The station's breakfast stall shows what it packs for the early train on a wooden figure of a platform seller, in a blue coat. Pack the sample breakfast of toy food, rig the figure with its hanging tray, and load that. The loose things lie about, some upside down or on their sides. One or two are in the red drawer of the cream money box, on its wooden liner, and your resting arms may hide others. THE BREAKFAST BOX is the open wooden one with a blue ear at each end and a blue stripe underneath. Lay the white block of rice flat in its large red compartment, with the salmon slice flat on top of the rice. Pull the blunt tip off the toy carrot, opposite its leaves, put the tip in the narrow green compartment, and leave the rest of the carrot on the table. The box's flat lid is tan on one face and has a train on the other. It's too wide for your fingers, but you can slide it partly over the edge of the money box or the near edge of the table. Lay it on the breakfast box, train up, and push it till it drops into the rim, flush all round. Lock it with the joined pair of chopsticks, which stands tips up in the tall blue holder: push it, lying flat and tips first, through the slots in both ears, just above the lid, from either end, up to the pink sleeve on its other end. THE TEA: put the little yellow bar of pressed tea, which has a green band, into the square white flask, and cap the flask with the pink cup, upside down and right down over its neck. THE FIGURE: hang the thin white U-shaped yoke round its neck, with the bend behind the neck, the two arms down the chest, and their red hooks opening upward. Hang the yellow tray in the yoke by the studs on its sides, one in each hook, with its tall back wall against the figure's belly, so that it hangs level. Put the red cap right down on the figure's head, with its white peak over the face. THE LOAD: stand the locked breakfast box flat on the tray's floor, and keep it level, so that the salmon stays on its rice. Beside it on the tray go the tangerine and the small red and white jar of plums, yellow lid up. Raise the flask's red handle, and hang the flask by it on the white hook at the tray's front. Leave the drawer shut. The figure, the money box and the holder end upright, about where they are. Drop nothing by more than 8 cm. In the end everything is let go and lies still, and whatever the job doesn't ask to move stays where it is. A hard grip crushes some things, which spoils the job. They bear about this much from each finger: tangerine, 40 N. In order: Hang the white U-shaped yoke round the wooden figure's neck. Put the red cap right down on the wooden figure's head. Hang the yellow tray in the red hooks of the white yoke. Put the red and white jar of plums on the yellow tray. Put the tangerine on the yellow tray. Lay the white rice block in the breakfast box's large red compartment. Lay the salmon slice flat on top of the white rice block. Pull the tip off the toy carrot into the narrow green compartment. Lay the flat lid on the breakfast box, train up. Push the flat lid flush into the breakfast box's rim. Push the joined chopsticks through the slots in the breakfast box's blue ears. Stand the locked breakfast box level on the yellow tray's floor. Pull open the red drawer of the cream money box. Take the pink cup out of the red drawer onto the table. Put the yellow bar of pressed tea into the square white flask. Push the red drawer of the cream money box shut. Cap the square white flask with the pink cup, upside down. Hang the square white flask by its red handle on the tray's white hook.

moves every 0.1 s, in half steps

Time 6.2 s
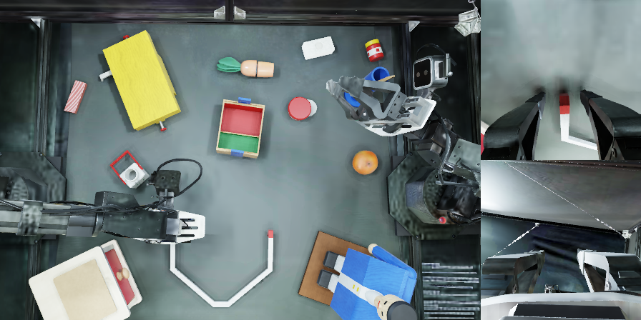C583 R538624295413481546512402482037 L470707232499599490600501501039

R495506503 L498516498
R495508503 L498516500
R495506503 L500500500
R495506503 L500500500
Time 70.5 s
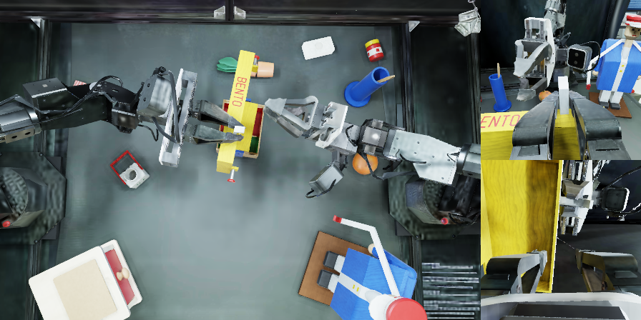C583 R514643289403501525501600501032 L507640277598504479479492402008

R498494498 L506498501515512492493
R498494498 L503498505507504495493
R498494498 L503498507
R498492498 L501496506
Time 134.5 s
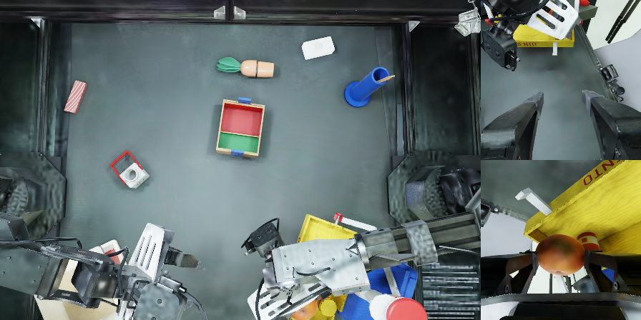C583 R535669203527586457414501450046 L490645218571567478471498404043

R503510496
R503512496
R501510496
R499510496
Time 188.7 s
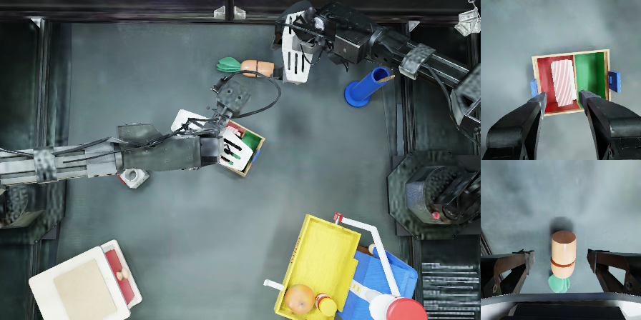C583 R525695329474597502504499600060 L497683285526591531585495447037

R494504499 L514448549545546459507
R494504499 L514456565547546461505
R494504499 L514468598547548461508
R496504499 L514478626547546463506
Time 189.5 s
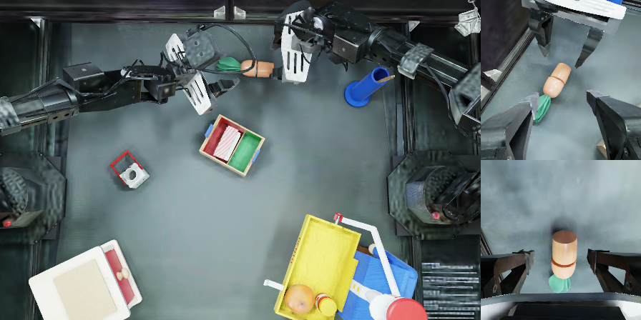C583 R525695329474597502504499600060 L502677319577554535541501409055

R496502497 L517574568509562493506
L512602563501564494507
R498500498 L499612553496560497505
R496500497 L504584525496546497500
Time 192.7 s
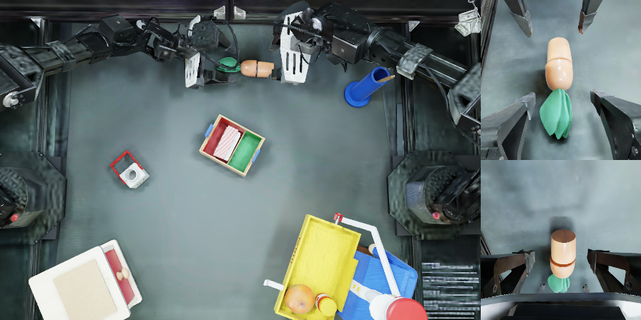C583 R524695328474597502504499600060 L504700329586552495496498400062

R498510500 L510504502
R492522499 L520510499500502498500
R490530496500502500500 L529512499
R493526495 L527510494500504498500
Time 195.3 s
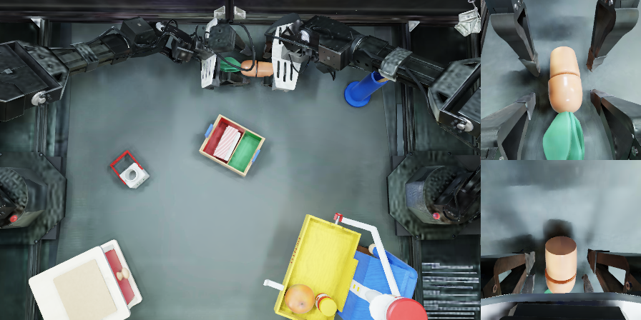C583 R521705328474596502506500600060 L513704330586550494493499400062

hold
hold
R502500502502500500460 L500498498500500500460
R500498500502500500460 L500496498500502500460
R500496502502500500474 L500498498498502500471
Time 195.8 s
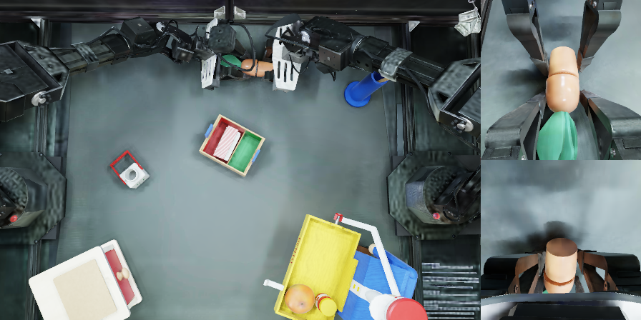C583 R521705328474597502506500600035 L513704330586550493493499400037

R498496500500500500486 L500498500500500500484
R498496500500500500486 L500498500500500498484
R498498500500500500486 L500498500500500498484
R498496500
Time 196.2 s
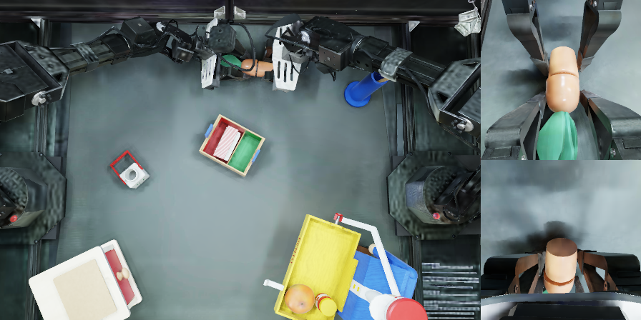C583 R521705328474597502506500600035 L513704330586550493493499400038

R496496501
R496496501
hold
R498498500
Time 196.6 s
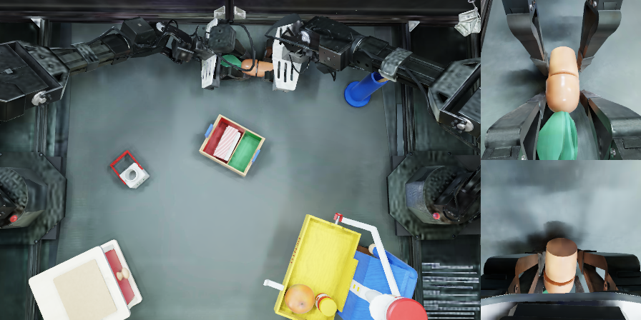C583 R521705328474597502506500600035 L513704330587550493493499400038

R498498500
R498498500
hold
R496496499
R498498500
R498498500
R496496499
R496496501
R496496501
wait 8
R502498500
R506498501
R514498500
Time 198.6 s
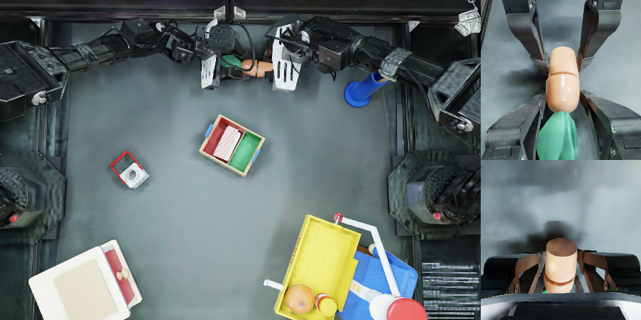C583 R521705328474597502506500600035 L513704329587549493493498400038

R523496498
R525496498
R528494501
R530494503 L497500504
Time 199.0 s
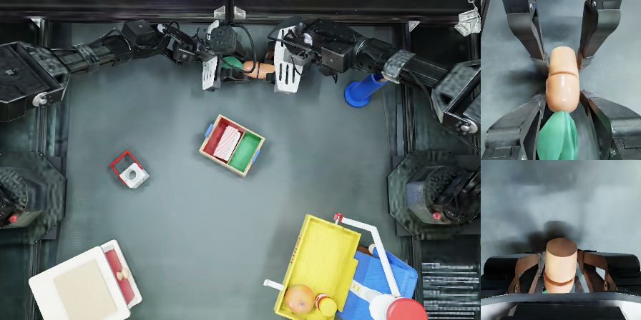C583 R522705326473596502507500600035 L514704328587549492492498400038

R534494504 L497500506
R537494506 L494500509
R537496508 L492502509
R537494510 L491502515
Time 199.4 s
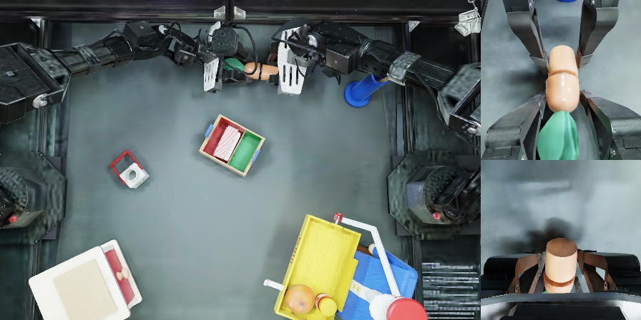C583 R524705325473596501505500600035 L515704327587549492492498400037

R540496513 L489506514
R533496511 L492502513
R518494503 L497504504
R514496500
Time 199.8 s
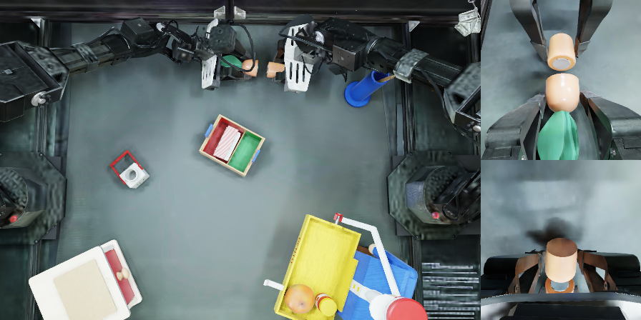C583 R527704327474596502506500600035 L513704329587549493493499400037

R512496500
R512496500
R512496500
R510496502
R512498502
R512496502
R512498502
R512496502
R510498500
R510496502
R506498501
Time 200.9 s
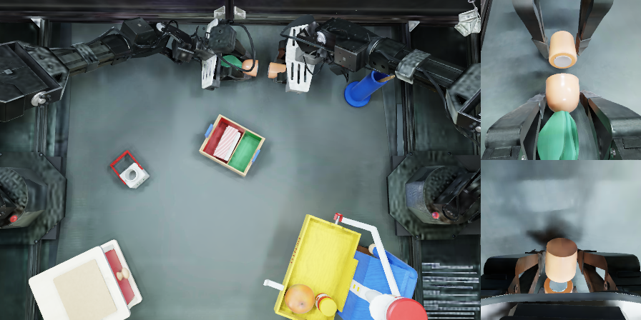C583 R528704327474596502506500600035 L513704329587549493493499400037

R506498503
R506498503
R506500501
R506500501
R504498503
R504498503
R504498503
R503498505
R504498503
R504498503
R504498503
R504498503
R504498503
R503498505
R504498503
R504498503
R504498503 L500500500500500500509
R504498503
R504498503
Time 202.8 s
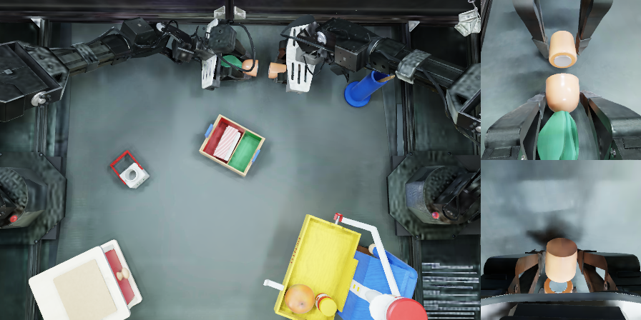C583 R528704327474597502506500600035 L513704329587549493493499400038

R504498503
hold
L500500502500500500514
L500500500500500500512
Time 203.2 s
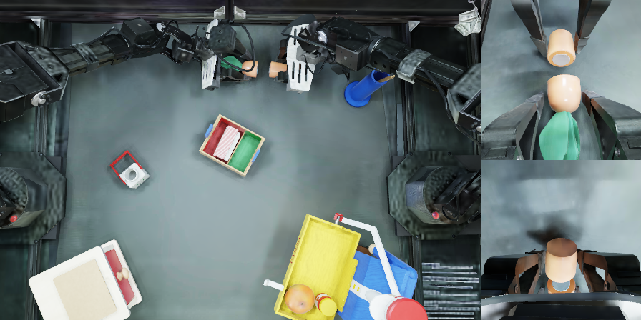C583 R529704327474596502506500600035 L513704329587549493493499400046

L500500500500500500506
hold
hold
hold
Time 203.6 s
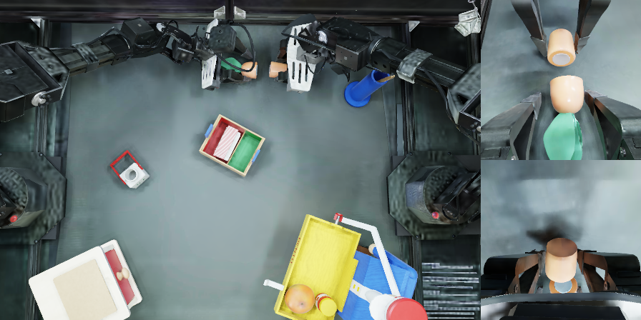C583 R529704327474597502506500600035 L513704329587549493493499400049

R500490500 L500500500500500500512
R500482500 L500500500500500500512
R498456500 L500500500500500500510
R498432502502498500490 L500500500500500500505
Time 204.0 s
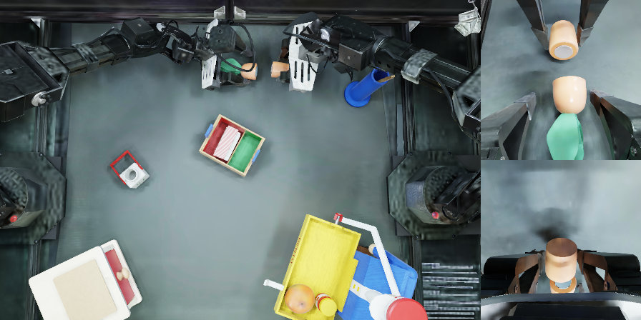C583 R530700326475597501505500600035 L513704329587549493493499400062

R486418489502476502490 L489494502
R475418478502454502490 L479488503
R467434464500438502490 L455468503
R462448457500432502490 L437446502502498500500
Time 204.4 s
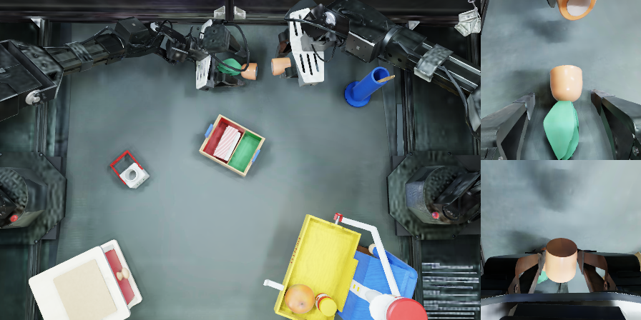C583 R528688323475597495477500597035 L508703329586550493493497400063

R461462453500428502490 L455416468505480509500
R462470449500428502490 L481398428504462515500
R464480449498428500490 L512400380506452515500
R463490451498430500490 L527414350504448513500
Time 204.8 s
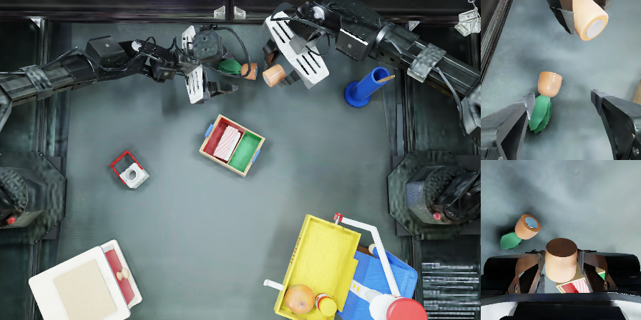C583 R523682315480597485436499577035 L505688318581557514519499402063

R465496452498430500490 L518442343502440511495
R466498450498430500490 L507462349505436509495
R468500450498428500490 L493482349508432503494
R470504450498428498490 L486490350515432496500
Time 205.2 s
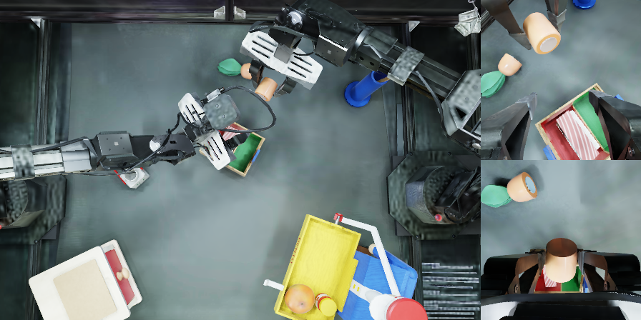C583 R519680307488596477409499541035 L506682291565560546557500418058

R470504450500428498490 L479494357524436492500
R472506449500428498490 L476500362529436486500
R472506449500428500490 L476510378534440481500
R474508449500428500490 L473516384538444476500
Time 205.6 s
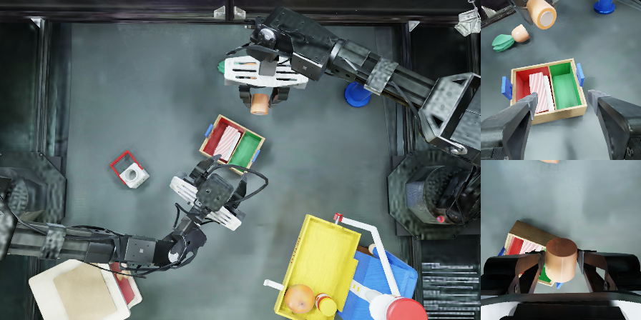C583 R516681299500597474400499497035 L502684267546546577585504447057

R474510449500430500490 L470522398543448473494
R476512449500430498490 L469528406545452473494
R476518449500428498490 L477522429536464478500
R476520447500428500490 L484514451527476482500
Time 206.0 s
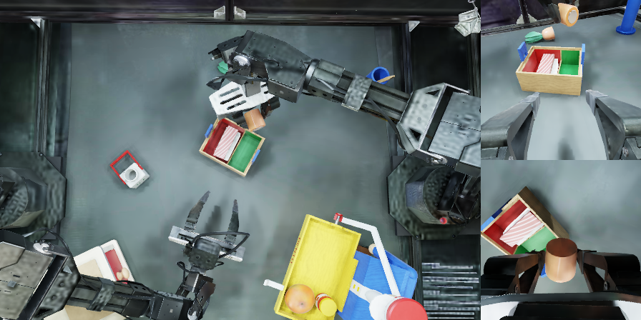C583 R513682291512596477411500454035 L497689253527521594596500472052

R478528448500428500490 L494502475516488488500
R478532448500430500490 L500498490509496493500
R482536450500434500490 L503492494505500497500
R482534452502438500490 L503492492
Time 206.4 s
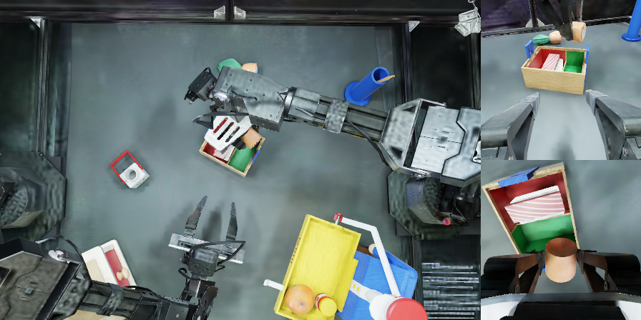C583 R511687283521596483439499421035 L496690252523516596597498477052

R484526465502456500490 L505492493
R486520473502470500490 L505492493
R490514486500484500490 L505492493
R491508492500494500490 L503494494
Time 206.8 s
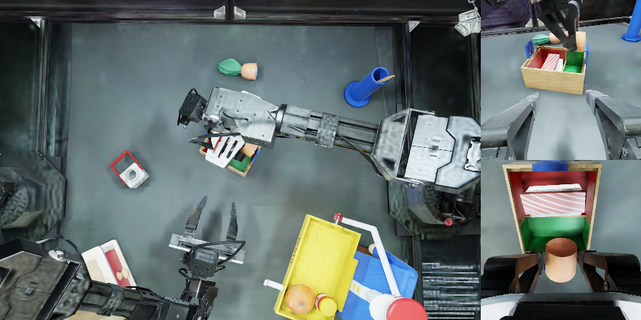C583 R510690279524596488454500411035 L496690252523516596597498477052

R491506494 L503494494
R491504492 L503494494
R491504494 L503494494
R491504494 L503494494
R491504494 L503494494
R491504494 L503494494
R491504494 L503494494
R491502492 L503494494
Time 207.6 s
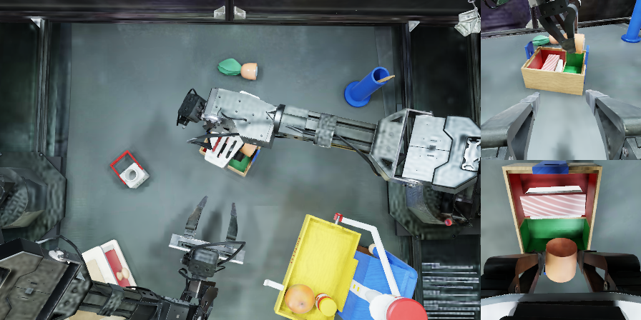C583 R510690279524596488454500411035 L496690252523515596597498477052

R495502493 L503494494
R495502495 L503496496
R497502495 L503496496
R497502495 L503496496
R497502495 L503496496
R496500497 L503496496
R496500497 L503496496
L503498496
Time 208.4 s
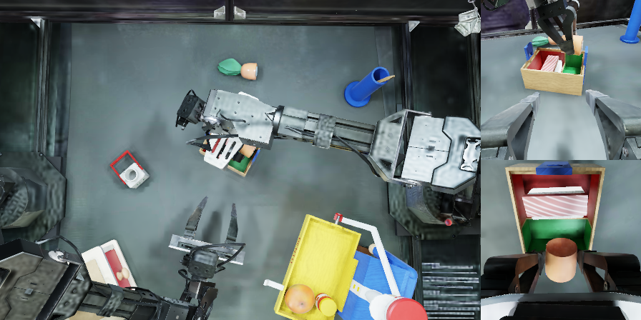C583 R509690279524596488454500411035 L496689251524515596597498476052

R496502497
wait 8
R500504500
R500512500
R500522502
R500532502
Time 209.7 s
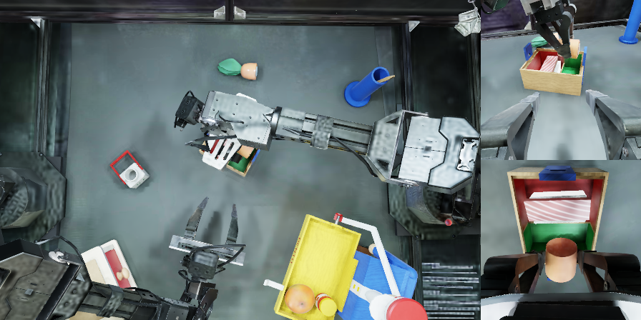C583 R508692279523597488455500411035 L496689251524515596597498476052

R502538502
R506542501
R508538499
R511536498
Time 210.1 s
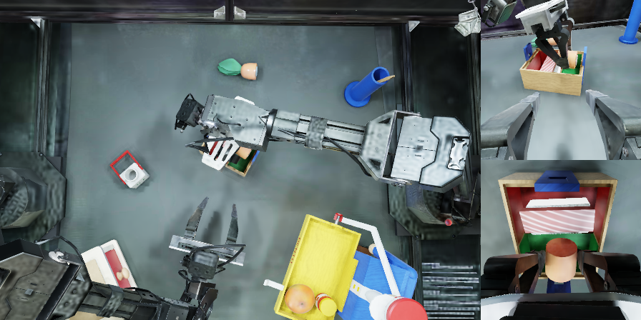C583 R508698279522597488454500411035 L496689251524515596597498476052

R511524498
R512518498
R513518496
R513514496
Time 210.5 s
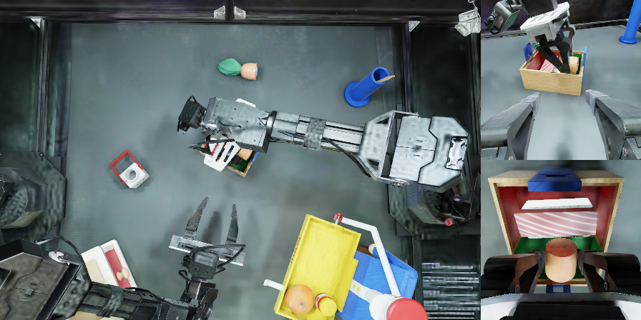C583 R509701279523597488454500411035 L496689251524515596597498476052

R511514498
R509516497
R511518498
R509516497
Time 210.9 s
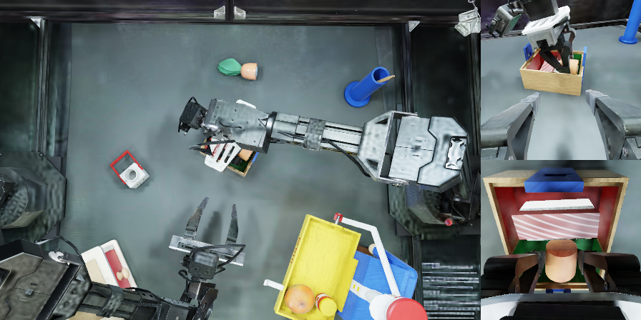C583 R509703279522597488454500411035 L496689251524515596597498476052

R509516497
R511516498
R511516498
R511516498
R509516497
R511516498
R511516498
R511516498
R509514497
R511510498
R508504499
R511498498
R513490496
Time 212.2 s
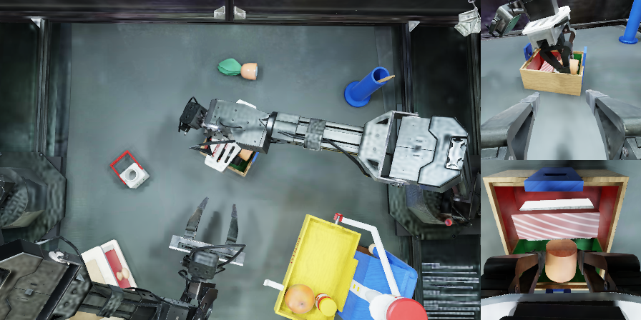C583 R509703279522597488454500411035 L496689251524515596597498476052

R513492496
R513494496
R511492496
R507490497
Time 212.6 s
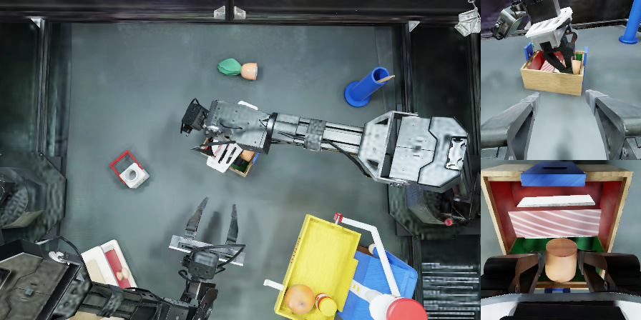C583 R510703278524596488454500411035 L496689251524515596597498476052

R505488497
R504488499
R505488497
R504488499
R505488497
R504490499
R502494500
R502498500
R504504501
R504508499
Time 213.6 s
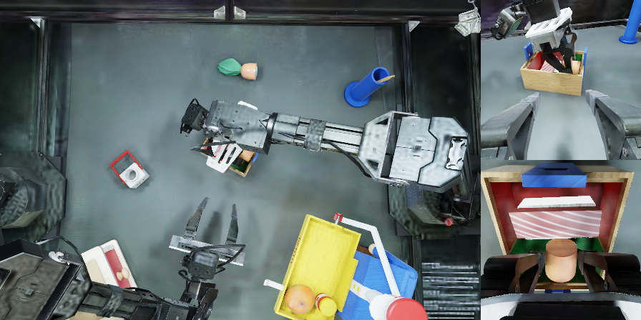C583 R510704278523597488454500411035 L496689251524515596597498476052

R504508501
R506508501
R506508499
R508506499
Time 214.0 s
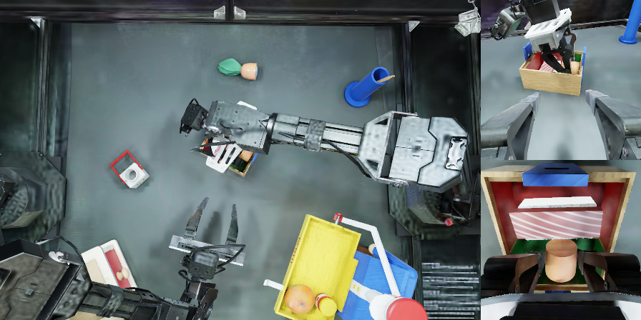C583 R510704278523597488454500411035 L496689251524515596597498476052

R508506499
R508506499
R508506499
R508506499
R508504499
R508504499
R506502501
hold
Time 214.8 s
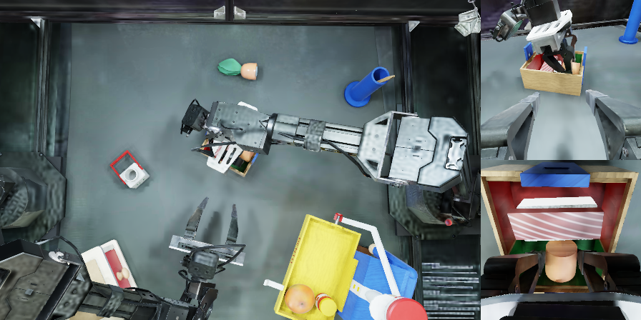C583 R510705278523597488454500411035 L496689251524515596597498476052

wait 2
R504502501 L489482506495504503500
L478466511489508508500
R500502500500500500514 L446428517474514520500
R500502500500500500505 L420402517463520528500
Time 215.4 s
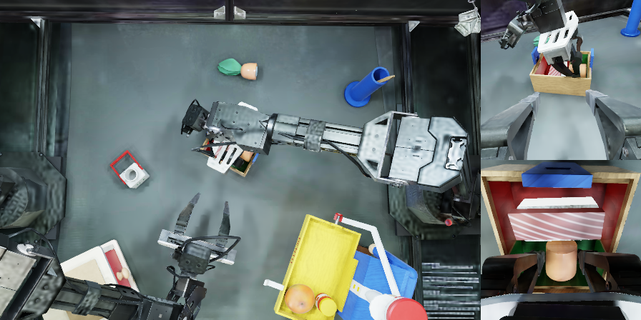C583 R510705278523597488454500411040 L491682253528526593595504470052

R498502502500500500507 L392398506454524533500
R498504502 L376410492452528535500
L365436468453528537500
L360454453453528537500
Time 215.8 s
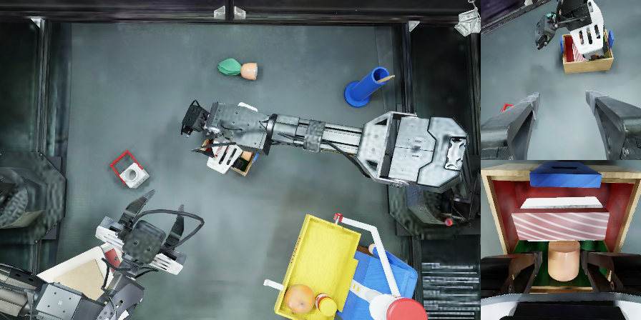C583 R510705278523596488454500411043 L469666250532557576587513453052

R498492502 L359478434456526535500
R497486504 L360494424460524534500
R498462502 L362504416464522535500
R495438503 L362508414464522535500
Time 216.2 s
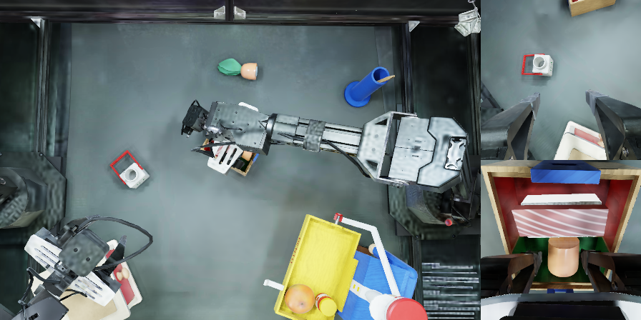C583 R511703278525596487455500411044 L445663237529580553577515437052

R493402503 L364510413464522533500
R491372505503500507500 L365510411466524533500
R491344505503500509500 L383522400463526539504
R493332503503502507500 L405534389459528542500
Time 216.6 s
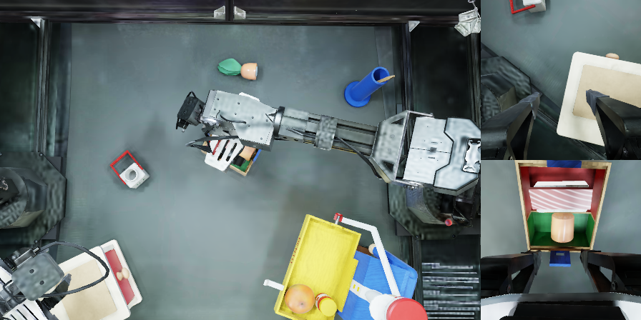C583 R510684278526596488455500411044 L423665220517594529563512423053

R495322503503502507500 L446548384454528543500
R497318504503502507500 L477554379452528543500
R508320503503498509500 L498548402462520534500
R519326507503498509500 L508534428471512526500
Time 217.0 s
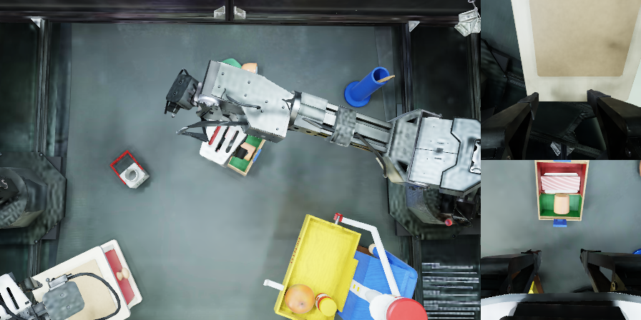C583 R510655278523597489456500410044 L418673202497600503547504412055

R558356520504492515500 L507518459484504514500
R594388534505486519500 L508508477493500507500
R625426551508484526500 L508502489
R642456558510482528500 L507502493
